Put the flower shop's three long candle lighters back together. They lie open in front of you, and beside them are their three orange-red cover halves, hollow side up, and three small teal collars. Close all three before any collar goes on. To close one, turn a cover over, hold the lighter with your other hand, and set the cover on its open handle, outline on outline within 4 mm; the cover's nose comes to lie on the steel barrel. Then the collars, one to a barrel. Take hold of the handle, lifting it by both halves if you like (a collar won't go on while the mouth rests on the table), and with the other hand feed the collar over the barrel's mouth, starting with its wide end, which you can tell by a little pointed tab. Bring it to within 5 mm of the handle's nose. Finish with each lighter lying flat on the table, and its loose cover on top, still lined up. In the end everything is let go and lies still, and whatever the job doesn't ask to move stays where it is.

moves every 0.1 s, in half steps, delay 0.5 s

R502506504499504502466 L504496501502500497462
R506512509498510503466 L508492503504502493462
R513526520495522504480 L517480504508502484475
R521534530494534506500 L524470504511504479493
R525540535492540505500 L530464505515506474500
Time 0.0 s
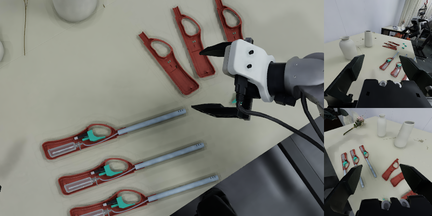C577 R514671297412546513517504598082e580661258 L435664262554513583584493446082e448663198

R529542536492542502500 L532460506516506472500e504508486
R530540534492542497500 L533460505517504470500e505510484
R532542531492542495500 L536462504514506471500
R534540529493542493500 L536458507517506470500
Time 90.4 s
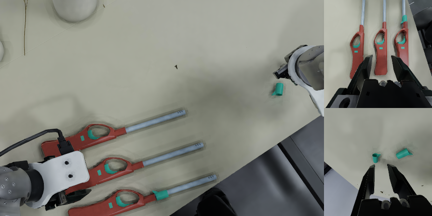C577 R560700314501594533418520446025e578636267 L469698262555582518531500405043e446654208

R511492509
R509492508
R506494506
R502496504
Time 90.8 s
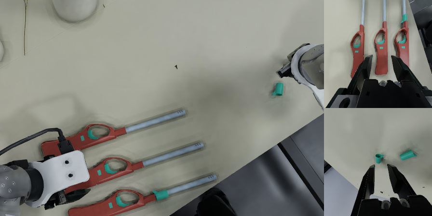C577 R561700314501594534420521444025e578636267 L469698262554582518531500405043e446654208

hold
hold
hold
hold
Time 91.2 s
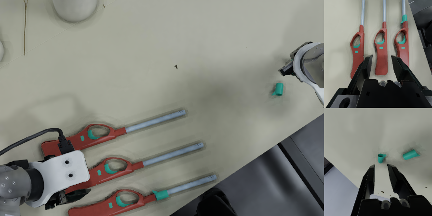C577 R562700315502594535419522446025e578636267 L469698262554582518531500405043e446653208

R502504501 L500504500
R502510501 L500510500
R500522500 L502522501
R499534497 L503534499499498502500
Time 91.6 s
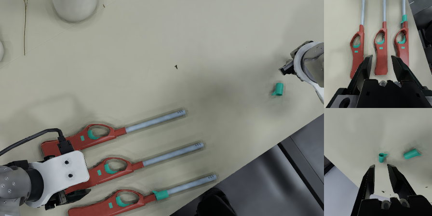C577 R562700316503593536419523446025e578636267 L469698262554582518531500405043e446653208

R501530498 L503536499
R503524499500502500500 L503532499
R501514498 L503520499
R501510496 L501512498
R498506496 L501506498
R498506496 L502506497
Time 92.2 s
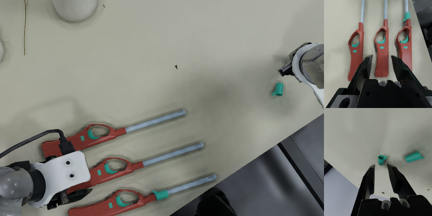C577 R562702316502593536419523446025e578637267 L469701262555582519532500405043e446654208

R499506494 L504504498
R499506494 L504504498
R498504496497500501481 L503502499499502502473
R498502496499500502480 L501502498500502500473
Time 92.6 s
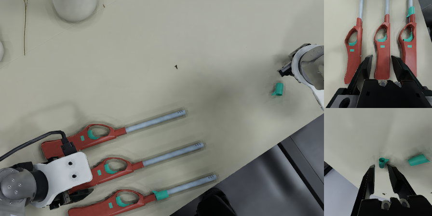C577 R563704316503593537419524447025e578638267 L469704262554582519533501406043e447656208

R499502497500500500490 L501502498500500500484
R498500499500500500493 L501500498500500500488
R498490499500500500493 L500496500500500500488
R498482499500500500493 L498494499500500500488
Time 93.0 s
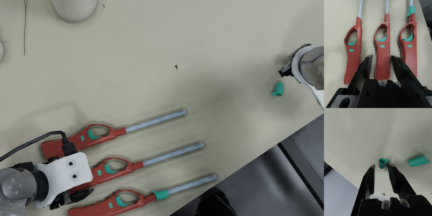C577 R563704316503593537419524447025e578638267 L469705262554582519533501405043e447656208

R489470498497508505490 L498484499
R478462500496516509490 L497474501
R466468497492528516490 L498464503
R462478497489538517490 L501460506
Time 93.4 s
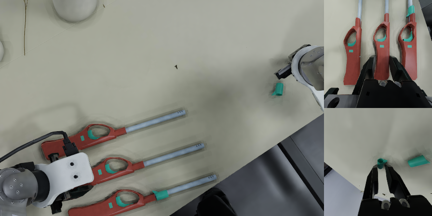C577 R563705316503593536418523447014e578638267 L469705262554582519532501405029e447656208

R451486494486542522490 L501464503
R449488493487542523490 L501466503
R451488494487542523490 L501474503
R448488495489544524490 L501482506501496498490
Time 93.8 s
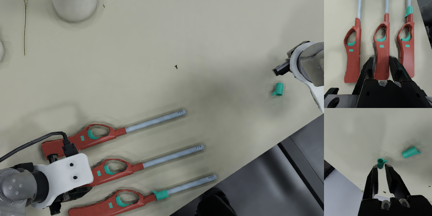C577 R561700316502594534415520451014e577637268 L469703261553583518532500405029e447655208

R446488498488544526490 L504488512501490498490
R446490498488544526490 L507490519503482499490
R445490500488544526490 L510490528503474499490
R443492499489544524490 L515490531504470498490
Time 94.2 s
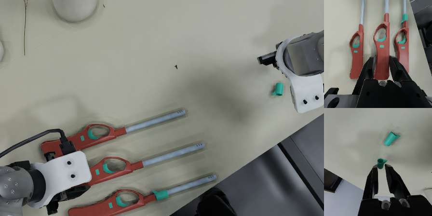C577 R553698315500596527404508472014e574639270 L469698262553583518532500405029e446653208

R443492499489544524490 L516492534501466498490
R442492498491544525490 L516492534504466498490
R443496496488542526490 L515494531501466498490
R443496496488542526490 L515492531503466499490
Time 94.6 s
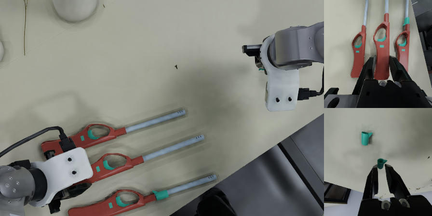C577 R546697314495598522400496494014e572641271 L470697262552583520536500407029e446652208

R443498496488542526490 L512494525501474498490
R444498497489544524490 L509492520501480498490
R444498497489542524490 L502494511501488498490
R449498498490538522490 L503494507501494498490
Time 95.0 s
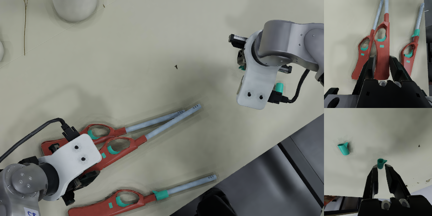C577 R538697314488598518403484521014e571643272 L472697267547583530553500415029e446653209

R462496499494528517490 L499494504
R466496497496522514490 L501494503
R469494496497516512490 L502494504
R468496494497514512490 L502494504
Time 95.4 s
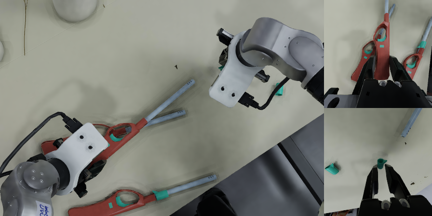C577 R529698313479597515416474548014e569647273 L475697272541583538567501425029e448655212

R473494497498512511490 L501496503
R476494496498510511490
R477492495499506509490
R476492494498504506490
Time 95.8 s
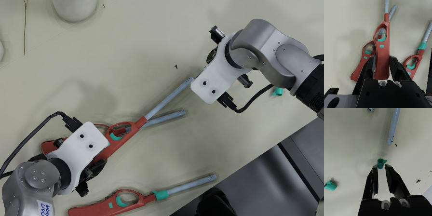C577 R523699312474595515428471563014e568649273 L475697272541583538568500426029e448655212

R478492493
R482492495
R488492497
R489492498
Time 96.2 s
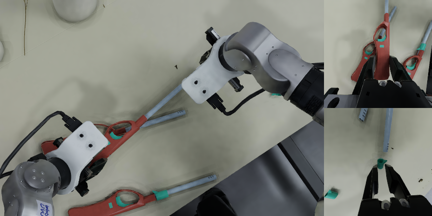C577 R520700311471595515434469569014e567650273 L475697272541583539568500427029e448655212

R488490500
R490492501
R490492501
R493494500
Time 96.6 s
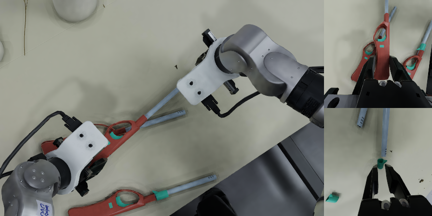C577 R519700311470594514436469570014e566651273 L475696272541582539568500427029e448655212

R494494501
R496496499
R497496501
hold
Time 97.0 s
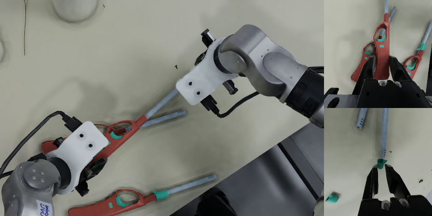C577 R518700310470594515436469570014e566651273 L475696272541582539568500427029e448655212

hold
hold
hold
R500504500502502504490
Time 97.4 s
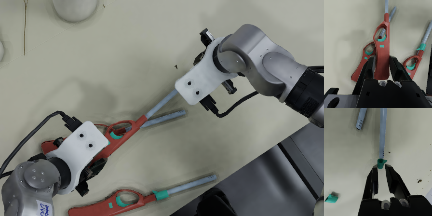C577 R518699310469594515436468570014e566651273 L475696272541582539568500427029e448655212

R502506501504502505490
R497506498504502505490
R496502495
R493502493
R494502491
R497500493
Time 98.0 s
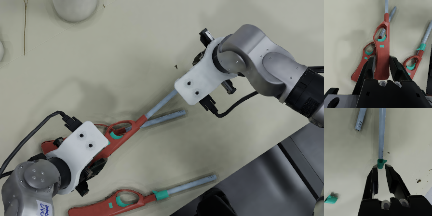C577 R517699310468594515436467570014e566651273 L475696272541582539568500427029e448655212

R499498494
R502496494
R502492494
R502490494502498497490
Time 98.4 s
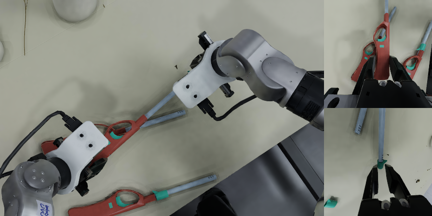C577 R516699310466593517437465570014e567652273 L475696272541582539568501427029e448655212

R502492494
R501494496512506486490
R499494497521510478490
R498496496529512471490
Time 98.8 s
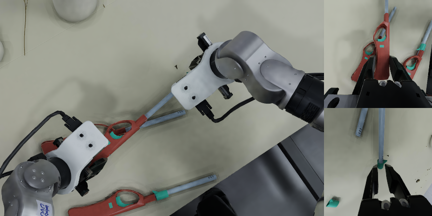C577 R516699309467593517438465570014e567651273 L475696272541582539568501427029e448655212

R497500493531512468490
R494502494531514468490
R495506492531514468490
R504506498522512476490
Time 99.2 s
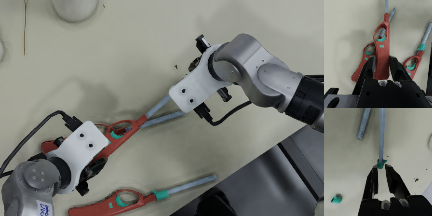C577 R515697308471594520438466570014e566651273 L475696273541582539568501426029e448655212

R509506501513506487490
R509504504506502494490
R504502501
hold
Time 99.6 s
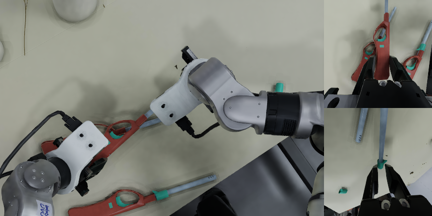C577 R513696306487593534436466569014e560652275 L475696273541582539568501427029e448655212

hold
hold
hold
hold
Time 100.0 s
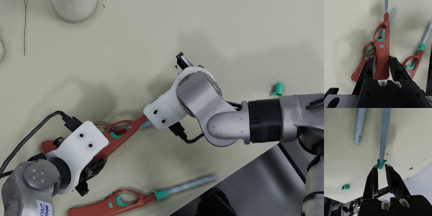C577 R513697306497590543436465569014e555652276 L475696272541582539568501427029e448655212

hold
R497502486491502503508 L498500496500504500490
R492502471483502508500 L495500492500508500490
R488502459477504514500 L494500491500512500490
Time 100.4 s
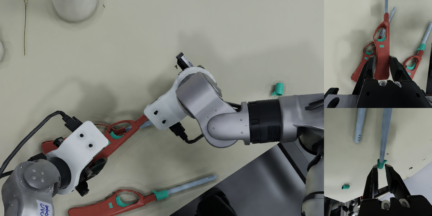C577 R513697306498590544436465568014e555652276 L475696272541582539568501427029e448655212

R487500458475504517500 L492498490502514501490
R487500454474504519500e510492499 L492498487502514501490
R484498451472506520500e512492500 L492498487502516501490
R481498445469506523500 L493498486502518501490
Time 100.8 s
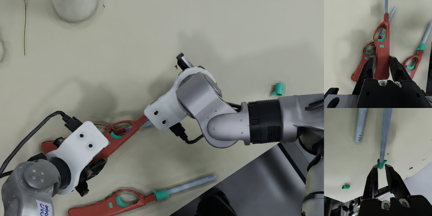C577 R514697305498591542436466569014e556652276 L475696272542582538567500426029e448655212

R473498439466504526500 L493500486502518501490
R471498438467504529500 L494498487502520501490
R469496442469506530500 L494498487500520500490
R466492442470508531500 L493498486500518500490
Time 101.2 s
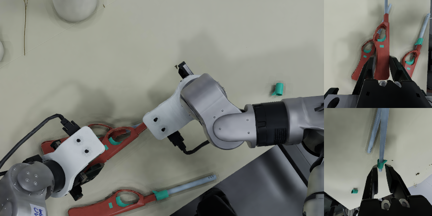C577 R512697298491595529441471576014e557653276 L474696270545582535561500421029e447654210

R464490445472508532500 L490498486502518501490
R466492447472510532500 L490498486502518501490
R466492449472510532500 L491498485502520501490
R467490455475510531500 L491500485500518500490
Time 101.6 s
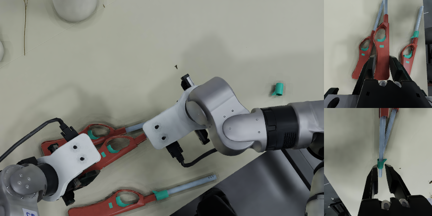C577 R510698290480597514448477582014e559654275 L472696268548582531554500416029e446653209

R470490459479508529500 L492498487500516500490
R471490464483508527500 L493498488500514500490
R471492467484508525500 L493498488499512502490
R475492476487504516500 L495500492499508502490
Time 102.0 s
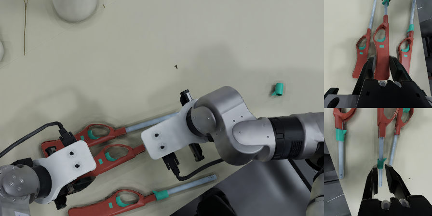C577 R505698279463593498458485590014e561661271 L471696265551582525543501410029e446652208

R478494486492500509500 L498500496
R482498491494498501500 L497504498
R487504491e491496506 L499508497
R489512491 L499516497
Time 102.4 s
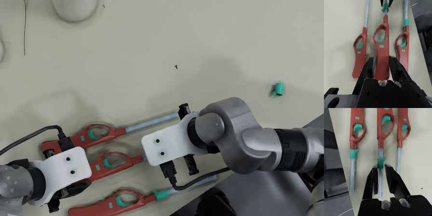C577 R500698273448585489466492594014e562668266 L470696263553582520535501406029e446652208

R491520492496498499500 L499522497
R493522493 L499528497
R494522494 L499526497
R496518495 L501524496
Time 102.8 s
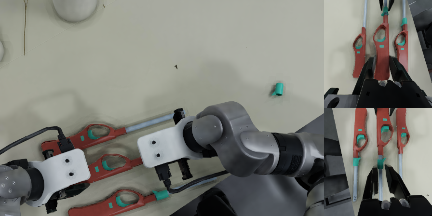C577 R497697271444582486468494595014e560670265 L469696262553582519532501405029e446652208

R496516495 L499520497
R497514493 L499520497
R497512493 L499518497
R496510495 L498516496
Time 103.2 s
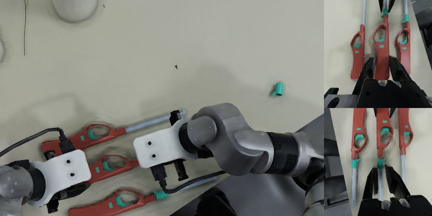C577 R496700270445582485468496595014e559670265 L469699262554582519532501405029e446653208

R496510495 L498516496
R496508495 L499514497
R499508494 L499514494
R499508494 L499510494
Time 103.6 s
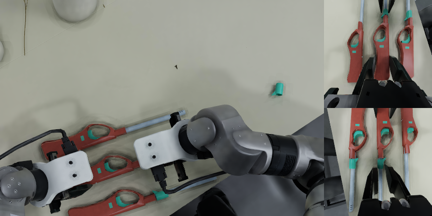C577 R496703270445582484468497595014e560671264 L469702262554582519532501405029e447655208

R502506494 L499508494
R502506494 L499508494
R502506494 L499508494
R502506494 L498506496
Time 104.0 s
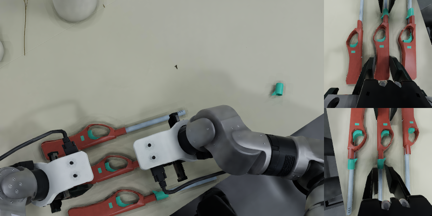C577 R496704270444581484467496594014e560672263 L470704263554582519532501405029e447656209

R502506494 L498506496
R502504494 L498504496
R502504494 L499502497
R501504496
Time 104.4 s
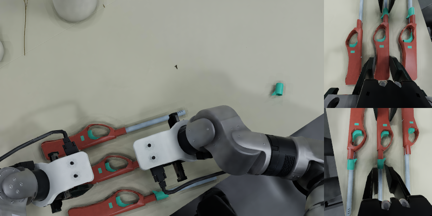C577 R495704270444581484467496594013e560672263 L470704262554582519532501405029e447656209

R501502496
R502502497498500496514
R502500497498500496513
R498496499500500500507 L498500499500500500515
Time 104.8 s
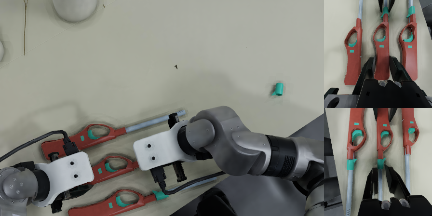C577 R495704270444581485467495594013e560672263 L469704262554582519532501405029e447656209

R497494501 L498500499500500500515
R497494501 L500498500501500498511
R497494501 L499494504
R497494501 L499494504
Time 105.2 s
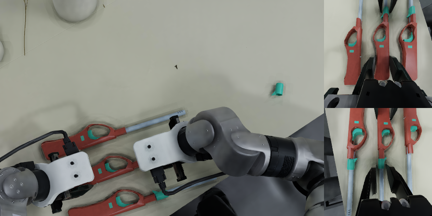C577 R496705270445582484467496594018e560672263 L469705262554582519532501405029e447656209

R497494501 L499494504
R497488501 L501488503
R499482502 L501480503
R502468504501498498500 L502466504
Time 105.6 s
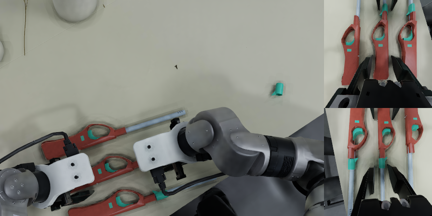C577 R496705269445582484468497595025e560672263 L469705261553583518532500405042e447656208

R507458507502496497500 L504454505502500501500
R524462518507486493500 L505460508501500506500
R540474526511478490500 L504470512500500507500
R552484534516468487500 L502482516499500509500
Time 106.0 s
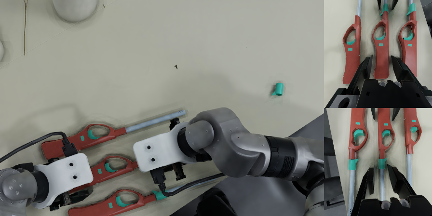C577 R496704269445582484468497595025e560672263 L469705262553583518532500405042e447656208

R557488537517464485500 L498492518500500512500
R563492543520464484500 L498498518497500515500
R566494545518462483500 L496500521497500515500
R568496546518462483500 L491502521495500516500
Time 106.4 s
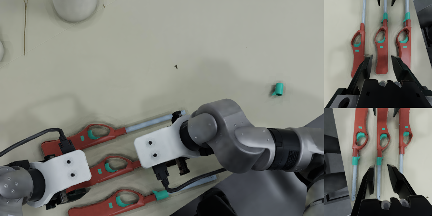C577 R497698271447583484465495593025e559668267 L468699262551584519533502405042e446653208

R571498549518462483500e533444500 L490504520495500516500
R549498532511474490500e523456501 L490502512495498511500
R550500530509476489500 L491504513496500509500
R553502532509472489500 L489502517496500509500
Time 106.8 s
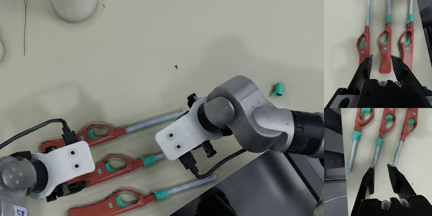C577 R508696277459590485446490584025e567660269 L468696265547586519533503406042e446651211

R550502533509476489500 L490502515496500509500
R556504534508476488500 L490502515496500509500
R565506540510474488500 L489504517495502511500
R565504540510478488500e508470498 L491502518496502509500
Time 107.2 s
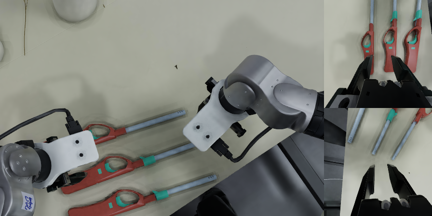C577 R520696285472595487429489569025e573651269 L467697268540590517532504405042e448650215

R566506538510476488500e504472501 L487504516495502511500
R570508539508474488500 L487504516495502511500
R566510534507474490500 L487504516495502511500
R564508534507478490500 L488502514496502509500
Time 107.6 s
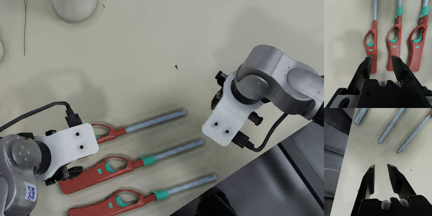C577 R528696289480597487417490555025e575647269 L466697271535592515533503406042e449649218

R554506530507482493500 L490502512497500508500
R548504529506486494500 L492502512497502508500
R542504523503488495500 L492502509497502508500
R535502520503490495500 L493500507498502506500
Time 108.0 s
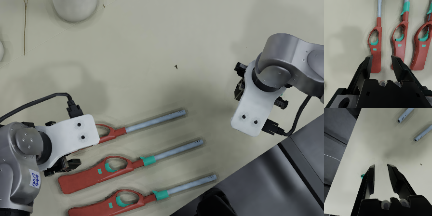C577 R539698295489599490408494540025e576644269 L464698274531594512532502405042e452648222

R529502514502494497500 L494498506
R526500512502496497500 L496498507e505484510
R523500513502496497500 L498498506498502506500e507484512
R523500513 L501500506
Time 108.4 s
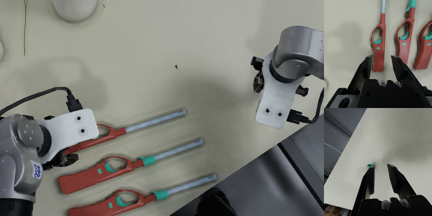C577 R548699300494600492404497528025e575644269 L463699275528596510532501405042e454648225

R524502511502498497500e494490506 L499502504
R522500510502498497500e494490506 L498500506
R519500508 L499498504
R517500504 L499498504
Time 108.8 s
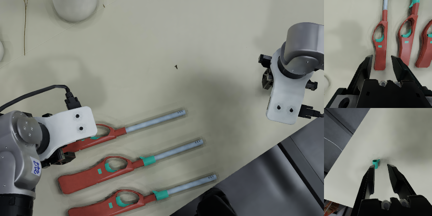C577 R551700302497600493402498522025e574645270 L461699276525596509531501405042e455647226

R509498504 L502498504
R507498504 L501496503
R507498504 L501498503
R507496504
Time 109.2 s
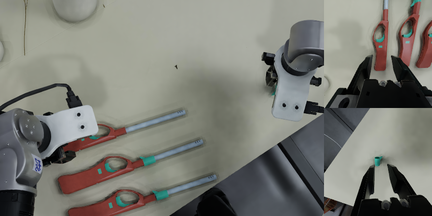C577 R553700303497600494402498519025e573644271 L461699276525597509531500405042e455646227

R505496503
R503498502
hold
hold
